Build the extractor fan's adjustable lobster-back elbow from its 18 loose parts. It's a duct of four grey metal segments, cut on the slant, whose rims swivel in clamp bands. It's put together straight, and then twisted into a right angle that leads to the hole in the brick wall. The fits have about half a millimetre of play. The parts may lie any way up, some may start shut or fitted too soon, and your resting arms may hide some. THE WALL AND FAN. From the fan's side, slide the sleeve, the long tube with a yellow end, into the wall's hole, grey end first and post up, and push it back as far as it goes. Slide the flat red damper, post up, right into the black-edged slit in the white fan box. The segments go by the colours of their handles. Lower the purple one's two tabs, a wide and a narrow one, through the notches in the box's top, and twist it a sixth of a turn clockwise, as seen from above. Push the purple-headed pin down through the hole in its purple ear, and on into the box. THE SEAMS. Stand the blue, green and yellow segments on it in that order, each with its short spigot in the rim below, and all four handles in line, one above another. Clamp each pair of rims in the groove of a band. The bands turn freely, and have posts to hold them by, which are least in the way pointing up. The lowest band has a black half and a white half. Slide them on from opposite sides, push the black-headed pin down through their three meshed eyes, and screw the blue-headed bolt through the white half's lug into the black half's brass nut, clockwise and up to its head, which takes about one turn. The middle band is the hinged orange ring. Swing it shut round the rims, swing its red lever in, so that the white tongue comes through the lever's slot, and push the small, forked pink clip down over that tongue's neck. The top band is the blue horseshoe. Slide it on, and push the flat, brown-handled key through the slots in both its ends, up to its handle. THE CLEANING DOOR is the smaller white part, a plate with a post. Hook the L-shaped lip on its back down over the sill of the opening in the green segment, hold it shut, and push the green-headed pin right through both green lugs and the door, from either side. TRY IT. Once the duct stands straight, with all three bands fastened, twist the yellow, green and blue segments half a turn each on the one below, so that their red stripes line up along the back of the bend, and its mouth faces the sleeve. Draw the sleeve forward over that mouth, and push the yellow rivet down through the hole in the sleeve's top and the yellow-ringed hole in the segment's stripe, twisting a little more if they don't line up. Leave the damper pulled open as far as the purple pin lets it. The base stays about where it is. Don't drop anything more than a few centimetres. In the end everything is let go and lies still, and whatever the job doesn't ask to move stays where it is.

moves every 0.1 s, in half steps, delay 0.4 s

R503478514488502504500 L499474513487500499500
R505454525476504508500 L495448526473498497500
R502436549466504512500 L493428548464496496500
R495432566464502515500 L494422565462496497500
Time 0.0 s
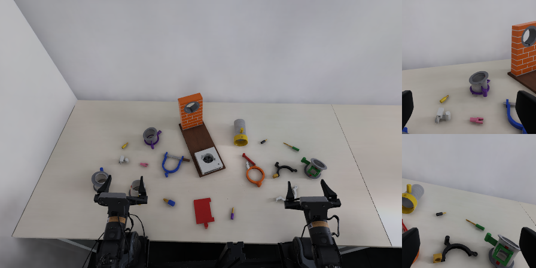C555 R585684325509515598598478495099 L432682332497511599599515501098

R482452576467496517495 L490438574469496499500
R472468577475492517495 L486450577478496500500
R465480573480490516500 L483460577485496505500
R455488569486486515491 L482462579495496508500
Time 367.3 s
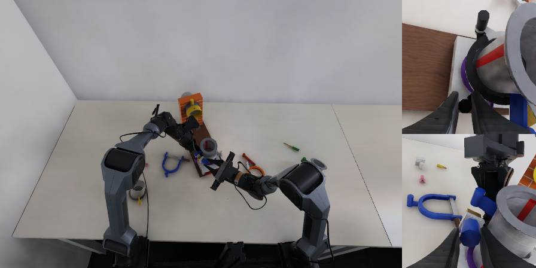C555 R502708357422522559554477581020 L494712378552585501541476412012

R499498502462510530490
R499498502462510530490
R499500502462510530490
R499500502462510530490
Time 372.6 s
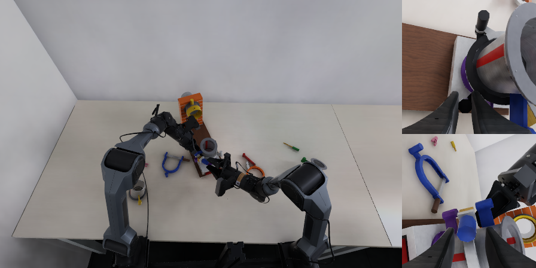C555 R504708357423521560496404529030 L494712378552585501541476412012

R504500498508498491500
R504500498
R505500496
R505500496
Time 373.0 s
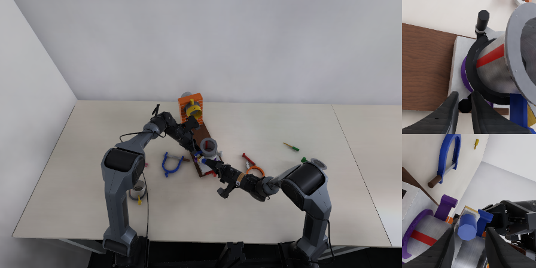C555 R504708357422521559462409482030 L494712378552585501541476412012

R504502498
R504502498
R504502498
R503502499
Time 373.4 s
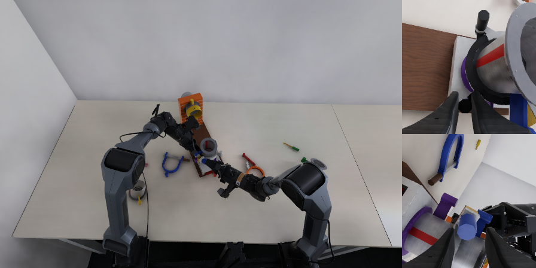C555 R504708357422521559461410481030 L494712378552585501541476412012

hold
hold
hold
R495502504
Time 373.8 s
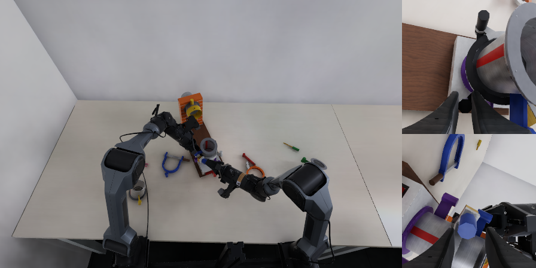C555 R505708356422522559461410482030 L494712378552585501541476412012

R491504506
R488504507
R485504509500500500495
R482506512
R483506511
R487504508
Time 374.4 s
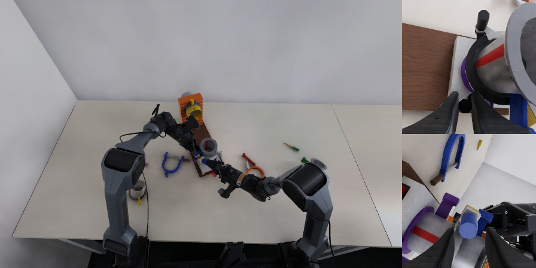C555 R505708357422522559461410483030 L494712378552585501541476412012

R491502506
R494502506
R494502506
R495502504
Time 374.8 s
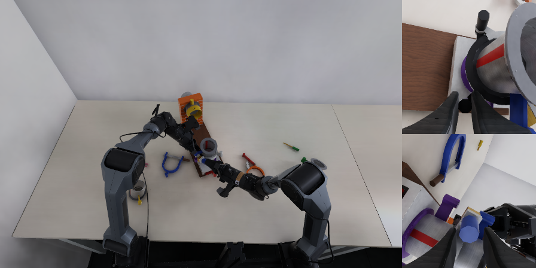C555 R503709357422522559461410482026 L494712378552585501541476412012

R496500502
hold
hold
R500500500500500500484
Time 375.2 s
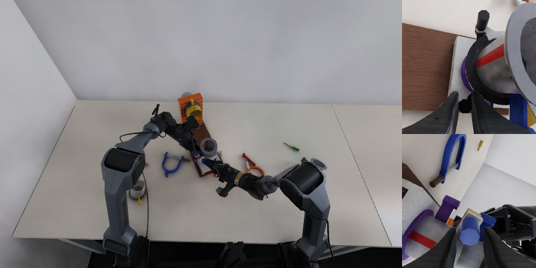C555 R503709358422522559461410483026 L494712378552585501541476412012

R500500500500500500484
R500500500500500500491
R500500500500500500491
R500500500500500500491
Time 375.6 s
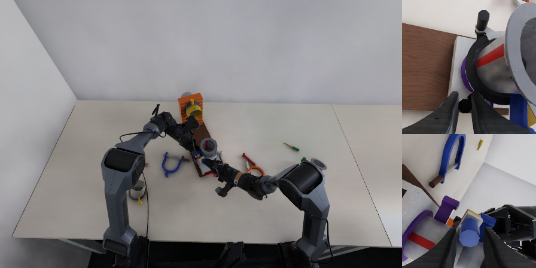C555 R503709358422522559461410483020 L494712378552585501541476412012

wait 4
R500498500488502511490
R499496502475506520490
R499496502465508528490
R497494501462510530490
R497494501462510530490
R499496502462510530490
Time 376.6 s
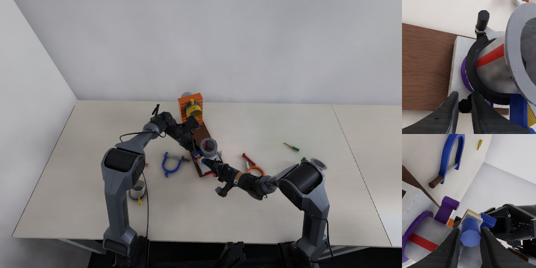C555 R503709358422522559465407488020 L494712378552585501541476412012

R499496502462510530490
R499496502460510532490
R499496502460510532490
R499496502460510532490
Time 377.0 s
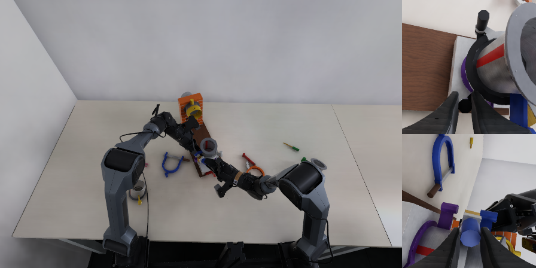C555 R502709358423522559482403514020 L494712378552585501541476412012

R499496502462510530490
R499496502462510530490
R500498500462510530490
R499496502460510532490
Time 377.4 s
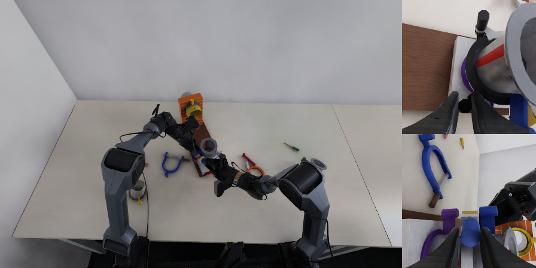C555 R502709358423523559500407536020 L494712378552585501541476412012

R499496502460510532490
R499496502462510533490
R500498500463510531490
R500496500463510531490
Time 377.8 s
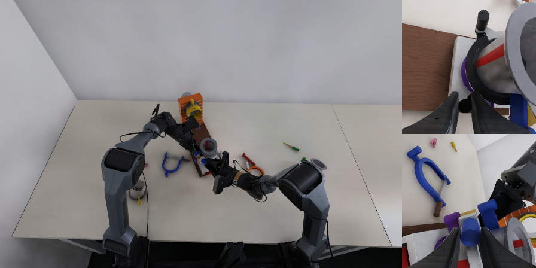C555 R502709358423523559516417553020 L494712378552585501541476412012

R500496500462510530490
R500496500460510532490
R500496500460510532490
R500496500462510530490
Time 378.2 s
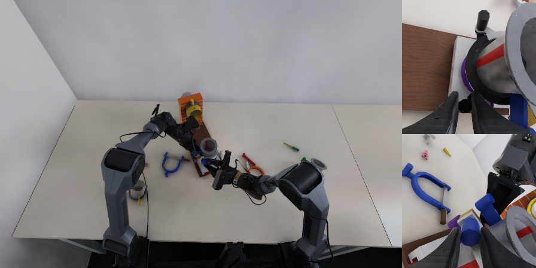C555 R502709358423523559533434568020 L494712378552585501541476412012

R500498500462510530490
R502498501462510530490
R502498501462510530490
R502496501460510532490
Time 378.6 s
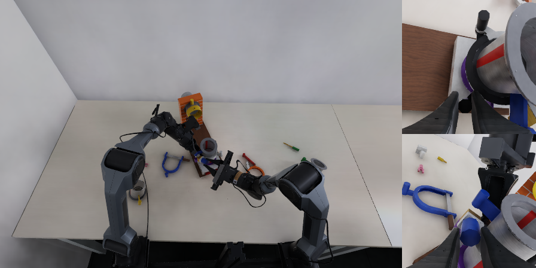C555 R502709358423523559547457577020 L494712378552585501541476412012

R500500500500500500490
R500500500500500500490
hold
hold
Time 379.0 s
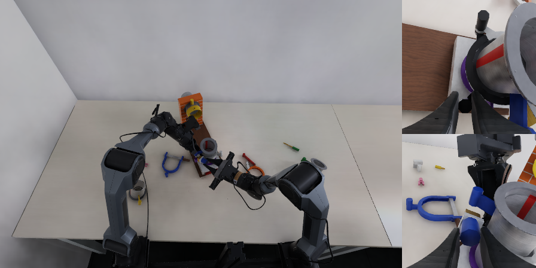C555 R502709358423523559556482581020 L494712378552585501541476412011

hold
hold
hold
hold
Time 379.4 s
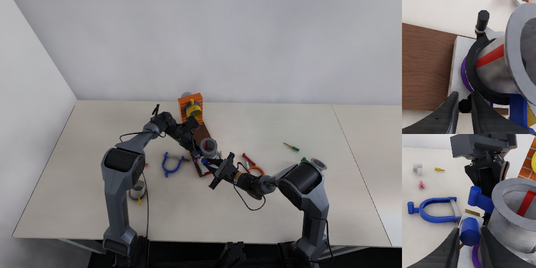C555 R502709358423523559557482580020 L494712378553585501541475412011

hold
hold
hold
hold
hold
R500500500500500500514
R500500500500500500506
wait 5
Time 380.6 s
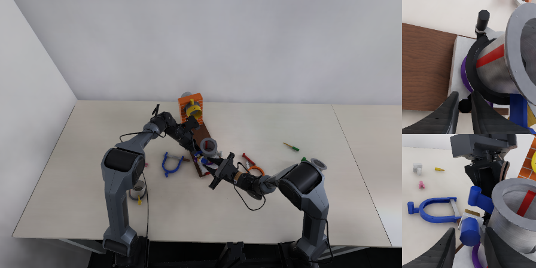C555 R502709358423523559557482580026 L494712378553585501541475412011

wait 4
L498500499500498500514
L500500500500498500511
L500500500500500500508
hold
hold
hold
